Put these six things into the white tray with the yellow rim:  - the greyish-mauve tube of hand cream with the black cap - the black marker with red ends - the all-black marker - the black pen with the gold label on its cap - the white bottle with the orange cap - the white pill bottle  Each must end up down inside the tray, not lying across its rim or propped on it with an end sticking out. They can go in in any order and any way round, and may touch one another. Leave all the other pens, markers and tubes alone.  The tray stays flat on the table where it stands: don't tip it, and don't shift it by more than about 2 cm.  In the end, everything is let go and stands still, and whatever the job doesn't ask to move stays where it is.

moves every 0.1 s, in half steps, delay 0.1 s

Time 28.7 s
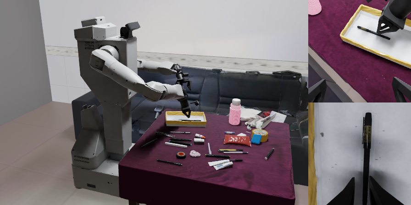C520 R572703742534594510497512401019e499631646 L571674798528565429407500463089e463647893 E500560

R511462397493506498509
R496492408494506502505
R486504448
R493498449498500501505e468510469
R496496440497500499506e460516465
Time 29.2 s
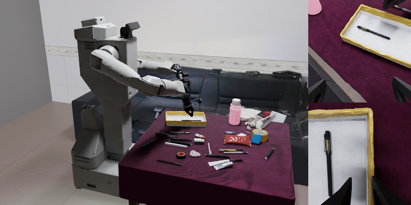C520 R574697723535594505493508401028e493621633 L571674797528565429407500463089e463647893 E500560

R494498424
R492512433497504503500
R492508435497504503505e463516473
R497502436496502501505e457524473
R492506429
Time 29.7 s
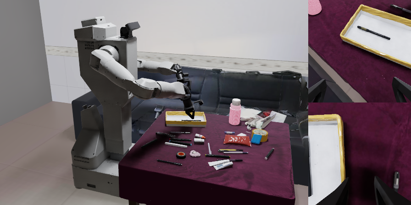C520 R575695709536593504492507401036e485623626 L571674797528565429407500463089e463647893 E500560

R490510442
R493506437496504501506
R495502432496504499506e460510476
R496500423e454512472
R492506446
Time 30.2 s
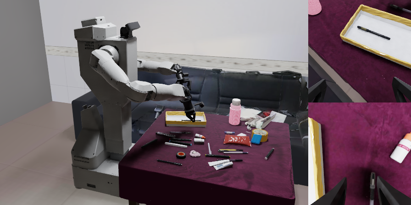C520 R574695694537593502491506401041e477624620 L571674797528565429407500463089e463647893 E500560

R487514439497504503506
R493508432497504503506
R496502423
R499500441496502499500
R497502431494504500505
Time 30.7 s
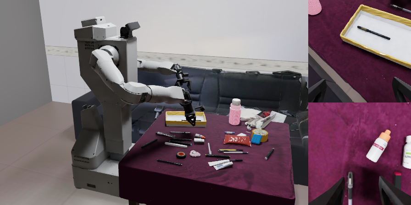C520 R572697679535594500488504401046e470624615 L571674797528565429407500463089e463647893 E500560

R497502431496504501505
R499502430e469498483
R500500441e475500488
R501508449496504499505
R499518462496502501505
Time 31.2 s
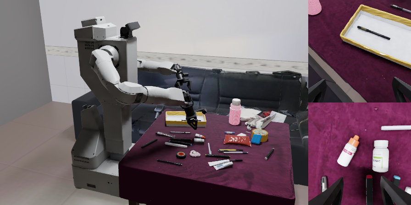C520 R573697664536593497486502401052e464623611 L571674797528565429407500463089e463647893 E500560

R498522471
R500518477
R501514478
R500510481
R498510482
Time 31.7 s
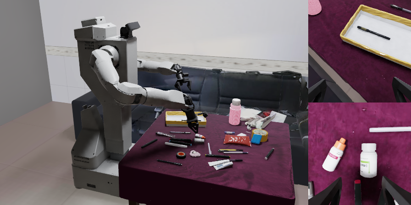C520 R574700660535593497486502401054e463623611 L571674797528565429407500463089e463647893 E500560

R498512482
R497512480
R498510484
R497508491
R498504494
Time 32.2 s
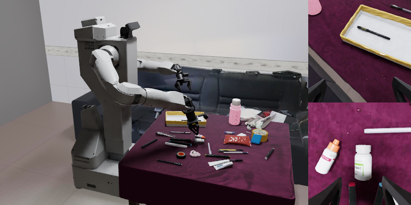C520 R574701658535594496486501401054e462624611 L571674797528565429407500463089e463647893 E500560

R497504497
R497504497
R497504497
R496504495
R497502497
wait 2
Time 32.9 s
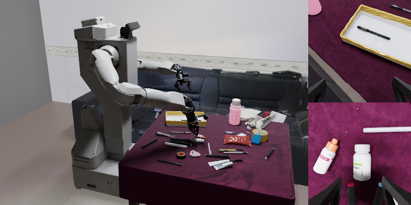C520 R574702658535594496486501401054e462624611 L571674797528565429407500463089e463647893 E500560

hold
R510522492
R519540489497500499500
R513538489
R506534506
R508528510
R510526503
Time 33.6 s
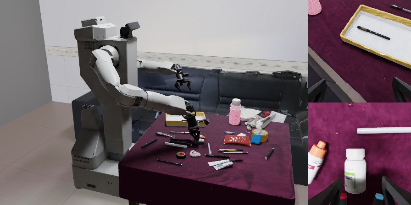C520 R576711655535594495487500401054e464627613 L571674797528565429407500463089e463647893 E500560

R506520500
R503518503e501518510
R503516503e500520511
R500518506
R501516504
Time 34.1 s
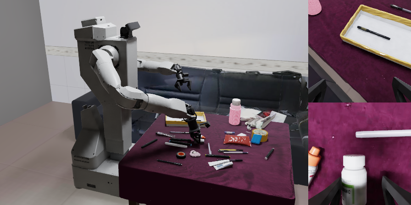C520 R577716654535593495486500401054e464630614 L571674797528565429407500463089e463647893 E500560

R503512503
R505506502
R503502503500500500495
R501500504500500500495
R501498504500500500490
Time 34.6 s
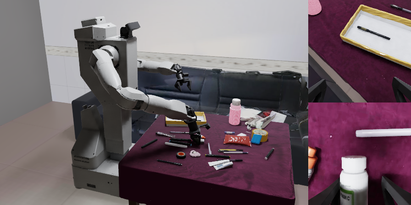C520 R577717654535594495486500401049e465631615 L571674797528565429407500463089e463647893 E500560

R501498504500500500490
R501498504500500500490
R501498504500500500490
R501498502500500500490
R501498502500500500490
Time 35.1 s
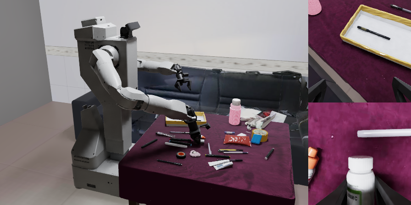C520 R577717655535594495486500401031e465631615 L571674797528565429407500463089e463647893 E500560

R500498500500500500490
R500498500500500500495
R502498499500500500495
R502498499500500500495
R500498500500500500505
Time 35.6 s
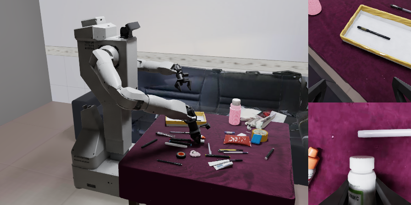C520 R578717655535594495486500401030e465631615 L571674797528565429407500463089e463647893 E500560

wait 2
R500460500
R501424502
R504402530
R518384547502498495500
R519416567505496496500
R511454581506496498500
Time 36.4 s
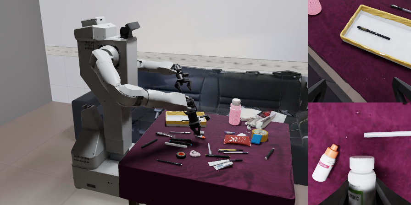C520 R578699662535594496486501401030e466627614 L571674797528565429407500463089e463647893 E500560

R508474582
R500490559e527486512
R503492558502496499500e528486513
R509486562
R518476574503498497500
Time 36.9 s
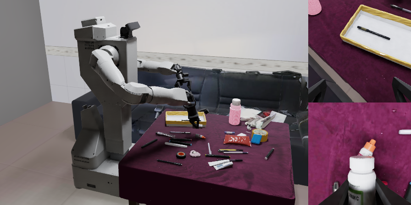C520 R577699676533594496487501401030e473626618 L571674797528565429407500463089e463647893 E500560

R514482559505498496500
R509488567504496499500
R507494568
R508494578504498499500
R507494561
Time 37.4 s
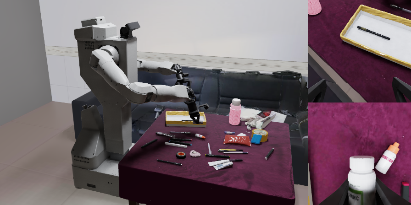C520 R580696692535594499489502401030e480626623 L571674797528565429407500463089e463647893 E500560

R507494561
R506496566
R509494575502498499500
R512484559e533488527
R516478562503496497500
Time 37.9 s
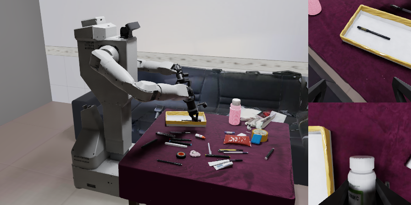C520 R580698708534594502491505401030e488626630 L571674797528565429407500463089e463647893 E500560

R513486567
R513490572503498497500
R511488555
R509488561
R507494568
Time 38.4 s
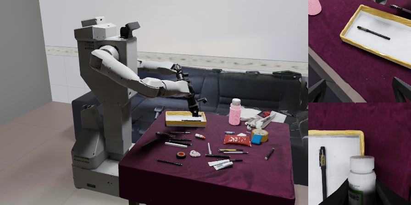C520 R582697722535594504492507401030e496624638 L571674797528565429407500463089e463647893 E500560

R509494575502498499500
R512484559
R510488560
R509498567504498499500
R513502572
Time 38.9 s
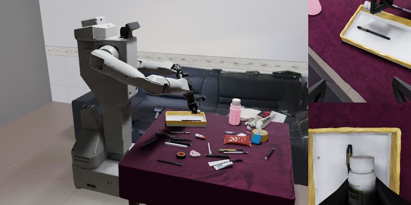C520 R583697735535594505493508401030e502623646 L571674797528565429407500463089e463647893 E500560

R507500555
R501514557
R502532559504498501500
R506540559e503554550
R502528542e496548537
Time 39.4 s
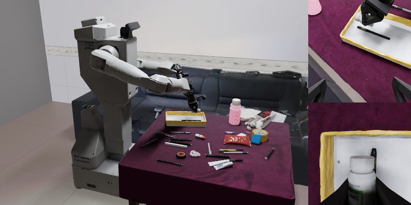C520 R586702749536593507494510401030e507626657 L571674797528565429407500463089e463647893 E500560

R491536529
R494536513
R504530505e479550514
R506524498e474556511
R494528502
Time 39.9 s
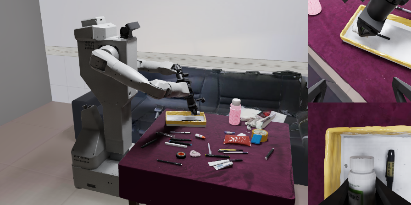C520 R587707754537592508494511401030e505636663 L571674797528565429407500463089e463647893 E500560

R487534500
R496520501e486528507
R503510501e484530508
R505508502
R500514500
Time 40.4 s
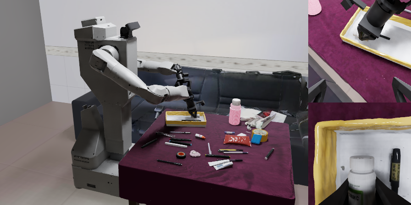C520 R585714753535593508494511401030e502643664 L571674797528565429407500463089e463647893 E500560

R502508499e489518506
R499500504502498499514e491516505
R496502506503500501513
R496500501500500500510
R500496500
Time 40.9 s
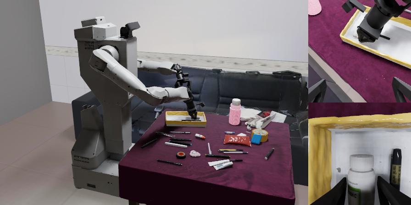C520 R585716753535593508494511401042e501644664 L571674797528565429407500463089e463647893 E500560

R502494499
R502494499
R502494499
R502496499
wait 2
R500460500
R500424500
R505394465499506496500e547362446
R511380428497516491500e528356422
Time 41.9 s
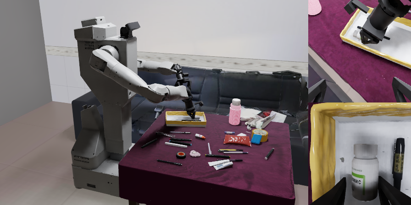C520 R582710754534594509495511401042e503636660 L571674797528565429407500463089e463646893 E500560

R504408397493520492500e506374420
R496442385492522494500e487396426
R493464394492522496500 L500494500
R492480441496514499500 L503488503
R488486453497510499500 L505484502
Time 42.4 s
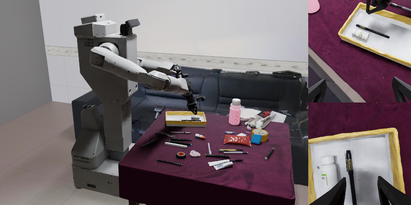C520 R582699731539592497479506402042e503616647 L570676797527565429407499463089e462642892 E500560

R486488448497512499500 L504488501
R486492429497516497500 L502496499
R493492437496514499500 L500494500
R498488435497514497500 L503492501
R492492435497516497500 L503494501
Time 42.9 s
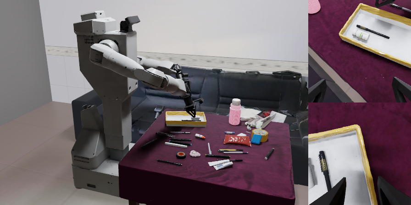C520 R580698719541591492470506405042e499610640 L570674798528565429407500463089e462638892 E500560

R488492430495516498500
R490496448496512499500e484476478 Le501482496
R492492441496514499500 L500494500
R492490435495516498500 L501492497
R486494424495518498500 L503490501
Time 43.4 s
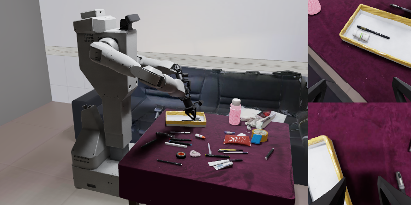C520 R578697706543589486461504408042e494606634 L570675797528565429407500463089e461635891 E500560

R487496443496514499500 L503486501
R490500440496514499505e474488479 L504490501e501478496
R488504434496516499505 L503492501
R488502434495516498500 L500494500
R491504444493512498500 Le501484496
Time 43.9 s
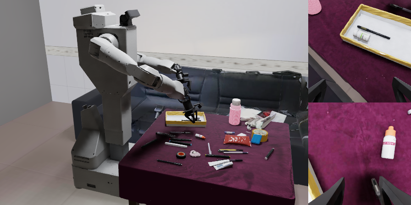C520 R576697691543588479450503413046e488604630 L571674798529565429407500463089e461631890 E500560

R493512456496510499500 L500494500
R501514466496510499500 L500492500
R505518471497508499500 L502494499
R501516478498506501500
R502512482
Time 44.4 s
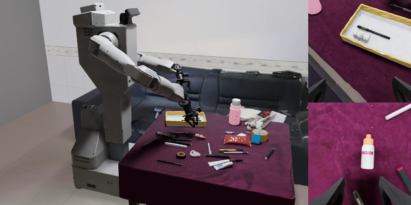C520 R575701681541587473444501417046e485604628 L571674798528565429407500463089e461629890 E500560

R503510484499504498500
R502508487
R500510487500504500500
R502510487
R502508487500504500500e489516500
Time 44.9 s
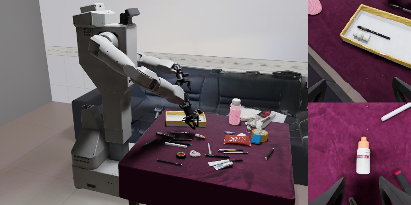C520 R576703678541587472442501419046e484606628 L571674798528565429407500463089e461629890 E500560

R499504492e489514500
R495506498
R494506496
R497502497
hold
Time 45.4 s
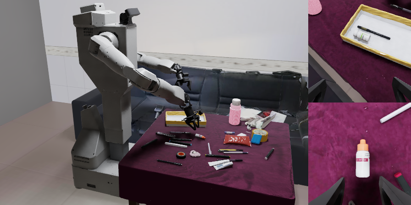C520 R577703678541587472441502419046e483609628 L571674798528565429407500463089e461629890 E500560

hold
R510520486
R520536474498502501500
R522542471e483552519
R511530483e473558514
R497534499e473558514
R492540496
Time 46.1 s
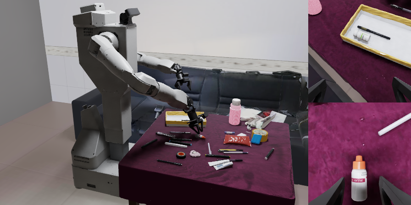C520 R582709673542586471440502420046e481616631 L571674798528565429407500463089e461629890 E500560

R492538496
R501522497e480540515
R506514500e476544517
R503516503
R489530500
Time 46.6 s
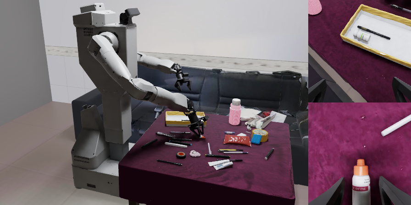C520 R584714671542586470440501420046e477624633 L571674798528565429407500463089e461629890 E500560

R492528501
R501512502e491518510
R501502504500500500495e492516507
R497504503500500500495
R492506503501500502490
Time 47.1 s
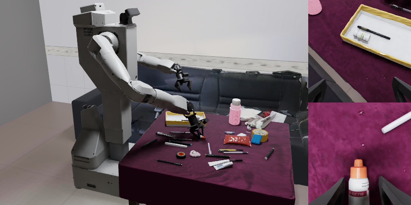C520 R583717671541586470440501420042e476627635 L571674798528565429407500463089e461629890 E500560

R495504504501500502490
R499500503500500500490
R501498502500500500490
R501498502500500500490
R500498500500500500490
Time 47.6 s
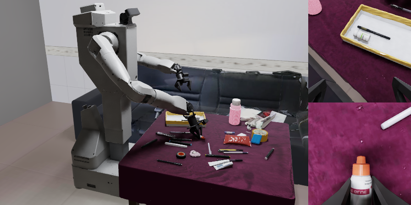C520 R582718671541586470440501420024e476627635 L571674798528565429407500463089e461629890 E500560

R501498502500500500490
R501500502500500500495
R501500502500500500495
R499500503500500500495
R499498503500500500505
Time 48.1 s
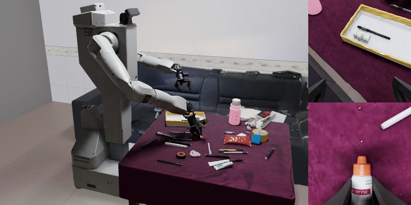C520 R582718671541586470440500420024e476625634 L571674798528565429407500463089e461629890 E500560

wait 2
R500466500
R500430500
R507400527504490499500
R525370536502486495500e546386461
R532382556504482492500e537418479
R526410576504478492500e528454496
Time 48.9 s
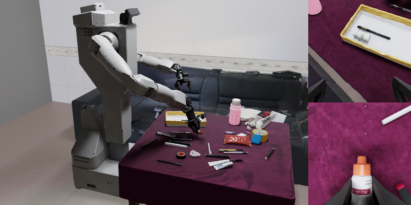C520 R581703676541587473446500416024e480616630 L571674798528565429407500463089e461629890 E500560

R515446586505478496500
R500486555504486501500
R495502553503486501500
R501496563504484499500
R504492577504482499500e497546527
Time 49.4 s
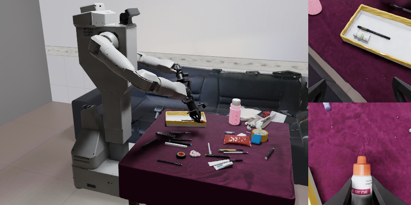C520 R583696691546587482458504410024e485612632 L571674798528565429407500463089e461629890 E500560

R505492557502486499500e491546522
R496504567504486501500e493546528
R489514572503482503500
R495510582504480501500
R503498556504488499500
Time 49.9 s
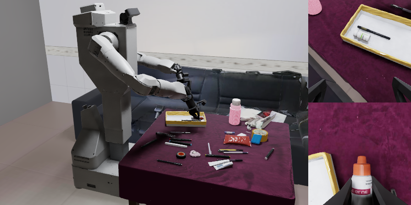C520 R583698707548587491471506404024e485619637 L571674798528565429407500463089e461629890 E500560

R509496556504488499500e505522528
R510500564504484499500e505528532
R505512575504482499500
R493520551503488501500
R495524553504486501500
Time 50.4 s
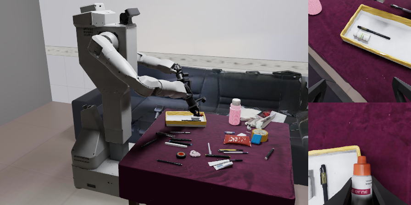C520 R585698722550587499483509402024e488623644 L571674798528565429407500463089e461629890 E500560

R504530554504484499500
R506536553501484497500e501532538
R504524535502490499500e493532530
R493534528503494503500
R493538511
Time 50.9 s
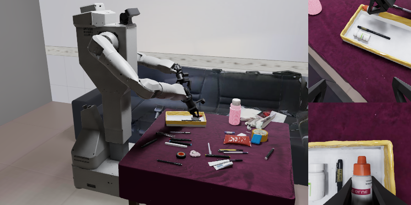C520 R585705732550586507493512401024e488629650 L571674798528565429407500463089e461629890 E500560

R501534502
R503524501e484526516
R503518503e484528514
R494522508
R490524508
